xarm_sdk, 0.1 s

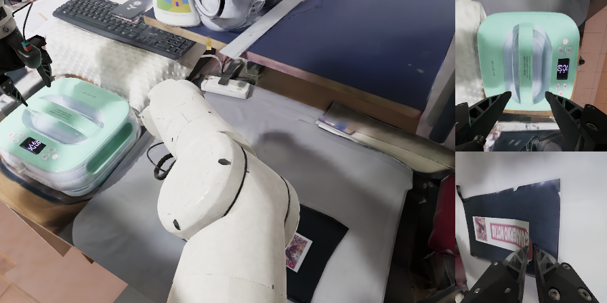R 429 55 42, 0 -39 -92, -2 92 -39, 8. L 357 508 186, 0 0 -100, -100 -9 0, 63. Camera 118 -158 712, 50 33 -80, 55 -84 0
right.set_servo_cartesian([429.3, 54.8, 41.9, -157.1, -0.2, -178.8])
right.set_gripper_position(87)
left.set_servo_cartesian([356.8, 507.9, 185.9, 179.8, 0.1, -84.9])
left.set_gripper_position(653)

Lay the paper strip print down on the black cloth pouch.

right.set_servo_cartesian([429.3, 54.9, 39.1, -156.7, -0.2, -178.8])
right.set_gripper_position(272)
left.set_servo_cartesian([357.0, 507.7, 186.2, 179.9, 0.0, -84.9])
left.set_gripper_position(642)
